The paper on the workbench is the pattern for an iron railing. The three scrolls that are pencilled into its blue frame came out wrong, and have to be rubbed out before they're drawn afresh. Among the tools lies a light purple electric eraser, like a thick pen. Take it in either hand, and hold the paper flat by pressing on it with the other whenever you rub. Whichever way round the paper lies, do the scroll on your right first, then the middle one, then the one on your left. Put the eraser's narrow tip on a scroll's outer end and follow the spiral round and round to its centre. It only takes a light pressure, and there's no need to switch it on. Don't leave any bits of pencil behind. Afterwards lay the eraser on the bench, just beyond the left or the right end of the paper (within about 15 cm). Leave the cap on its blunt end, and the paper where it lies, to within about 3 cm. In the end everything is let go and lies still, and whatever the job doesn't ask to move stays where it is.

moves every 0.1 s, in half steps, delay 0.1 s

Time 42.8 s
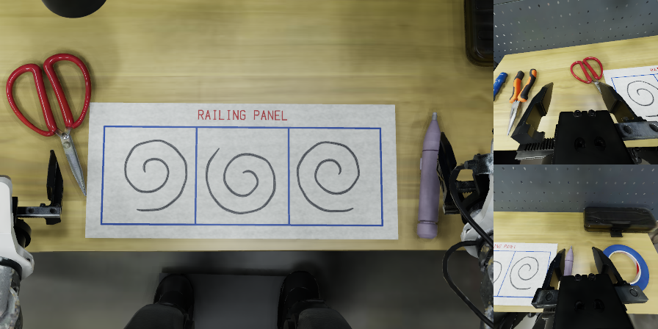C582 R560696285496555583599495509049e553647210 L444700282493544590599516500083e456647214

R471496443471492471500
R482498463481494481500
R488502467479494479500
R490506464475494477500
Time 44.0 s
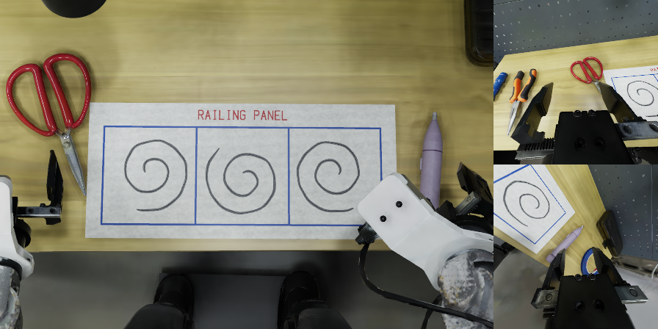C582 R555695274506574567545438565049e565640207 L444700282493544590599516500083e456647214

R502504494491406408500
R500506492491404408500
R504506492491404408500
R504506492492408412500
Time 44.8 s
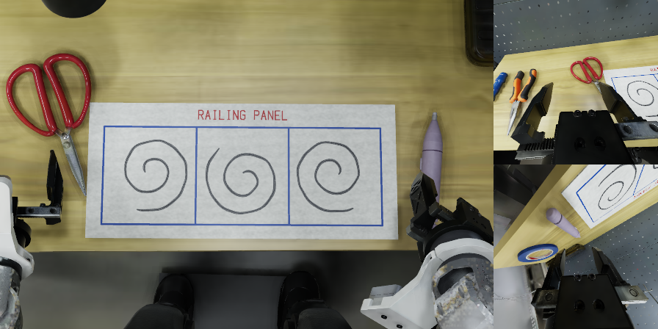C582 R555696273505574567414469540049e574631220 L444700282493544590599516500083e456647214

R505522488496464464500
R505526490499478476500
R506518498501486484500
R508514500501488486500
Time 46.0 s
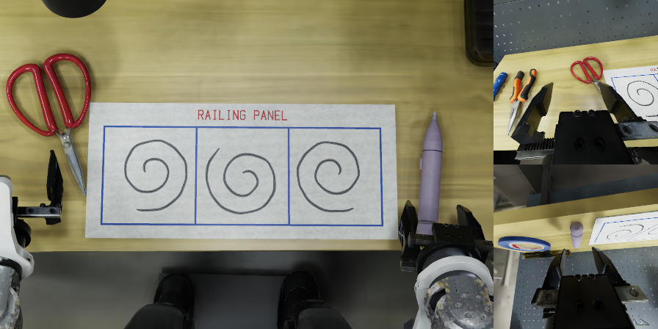C582 R555703270505574567400500508049e572632223 L444700282493544590599516500083e456647214

R506498504
R504498504
R506498504
R504500502
hold
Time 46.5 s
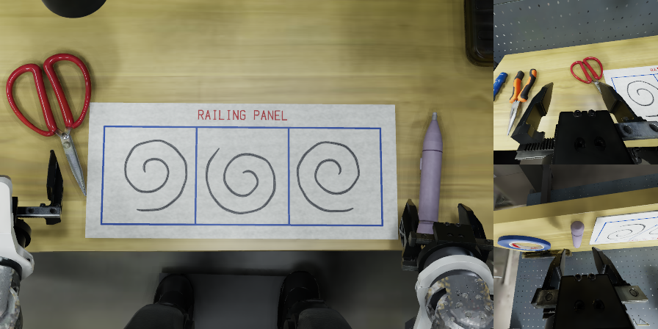C582 R555703270505574567400500508049e572632223 L444700282493544590599516500083e456647214

hold
hold
hold
R500510506
R503522514
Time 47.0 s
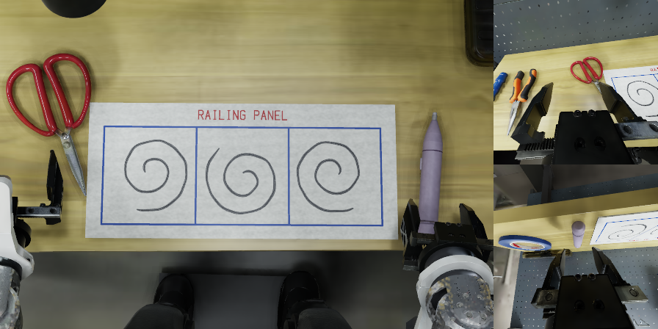C582 R555703270506574567400500508049e571633223 L444700282493544590599516500083e456647214

R505530516
R509532516
R508530510
R512526509
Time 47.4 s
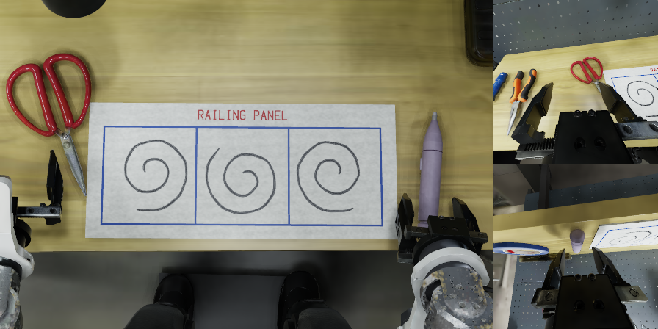C582 R555708272505573568400500507049e568636223 L444700282493544590599516500083e456647214

R506518508
R506514506
R506508504500504498460
R502504502500502500460
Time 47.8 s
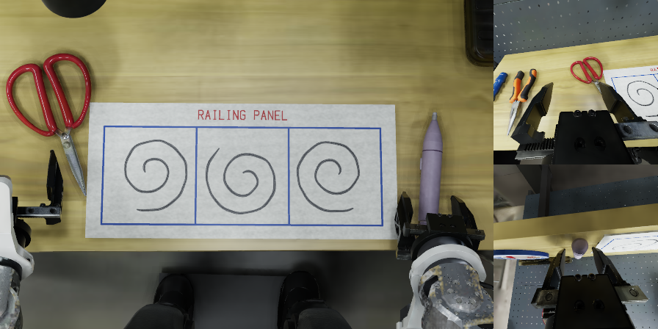C582 R555711273505574568400500507042e565639224 L444700282493544590599516500083e456647214

R504500502500502500466
R502498502500502500480
R502498502500502500480
R502498502500502500480
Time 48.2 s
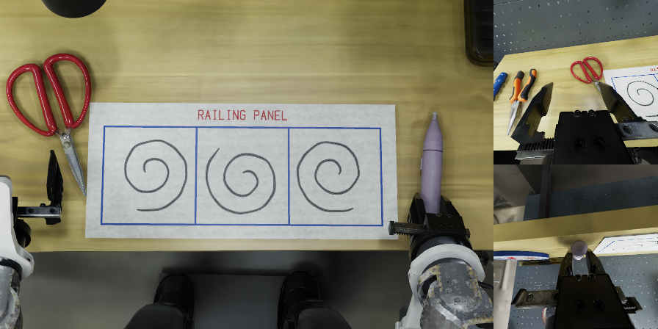C582 R555712273506574567400500508021e564639224 L444700282493544590599516500083e456647214

R502490502
R500480502
R498460502e533468514
R494448500e539458516
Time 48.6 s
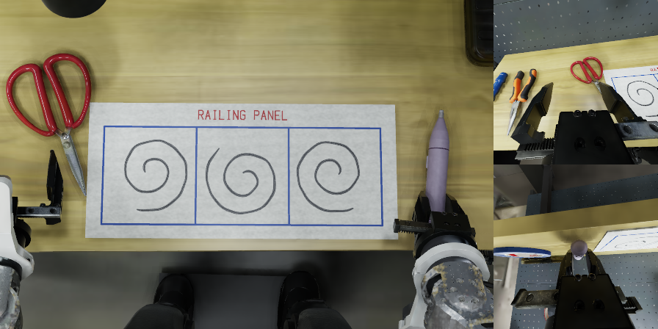C582 R557709274507573568400501509021e566637224 L444700282493544590599516500083e456647214

R486466495
R484488491
R490500497
R496498500
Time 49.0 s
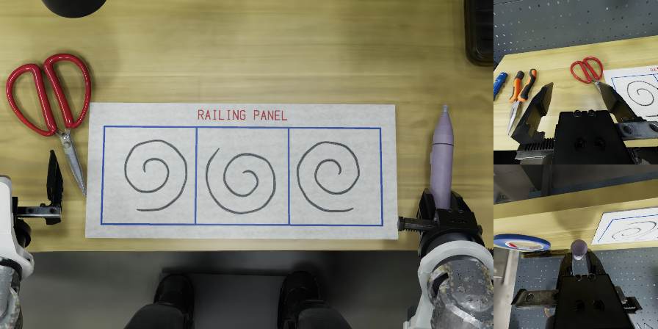C582 R556704273506574567400501508021e570633226 L444700282493544590599516500083e456647214

hold
hold
hold
hold
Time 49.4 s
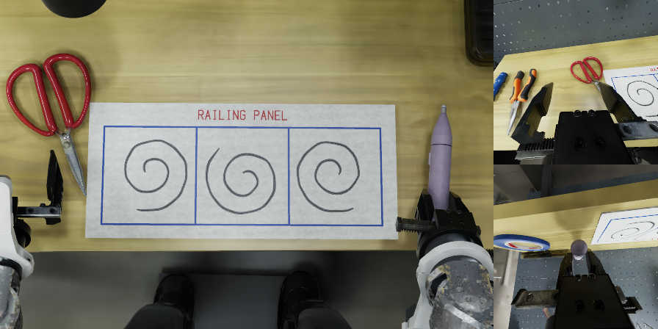C582 R556704273506574567400500509021e571632226 L444700282493544590599516500083e456647213

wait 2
R494470500501510510490 L508498492496500494460
R488442501503520520490 L515494483493502488460
R486440503503522522490 L517490489495500486460
R466440504503522524490 L522488493495500486460
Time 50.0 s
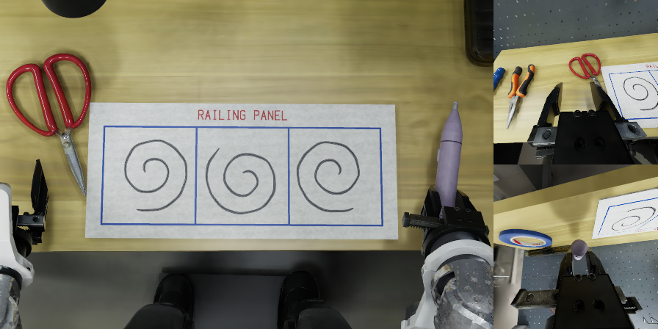C582 R556698274507573568401495515021e573629225 L445700279494547588599513500044e456647209

R460438502501524526490 L523492489493500484463
R460442502501522524490 L519494487495502486479
R456446506503526526490 L523494487493502484500
R450450507504530530490 L529498481491502480500
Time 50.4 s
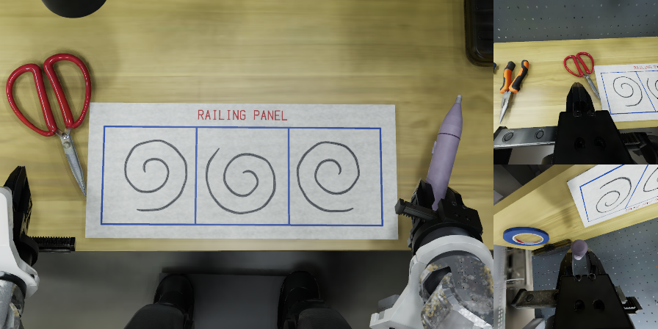C582 R551688273507574567406483529021e576626225 L448699277498551586600505499000e457646204

R462464506506546546490 L533500476489500479500
R478480505509560560490 L535500480491500478500
R494492504510580574490 L533502478491502478500
R499490510512590583490 L533506478491502476500
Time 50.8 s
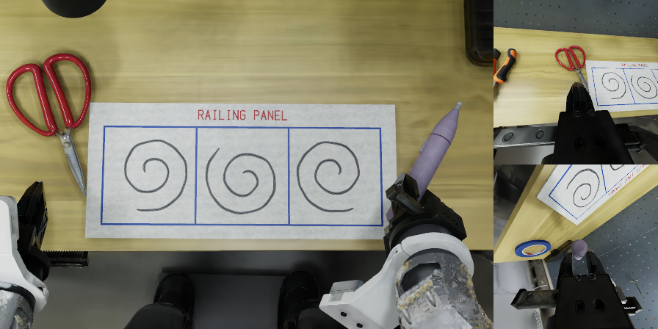C582 R545684273507575566426459554021e574630223 L453699272505556583600494498000e458646200

R501488512513598589490 L531508478489502477500
R503490512513600589490 L533510478489500479500
R507486514513602589490 L531514480489500479500
R507486512513600589490 L529516481489502479500
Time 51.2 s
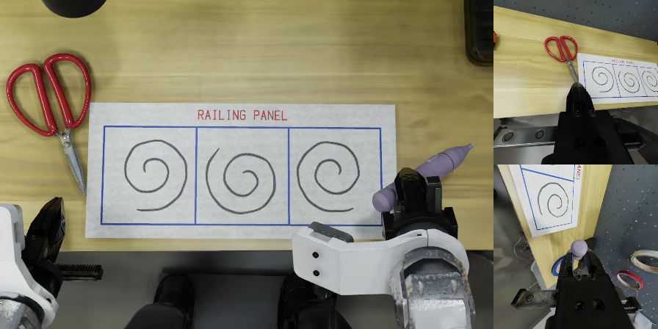C582 R544685273506576565496435576021e567638214 L458701269513560579598481498000e459645197

R511486511514600589490 L525518483489502477500
R511486513514600589490 L523520483487502477500
R511486511512598585490 L519524485487500479500
R512486509512596583490 L513524487487500479500
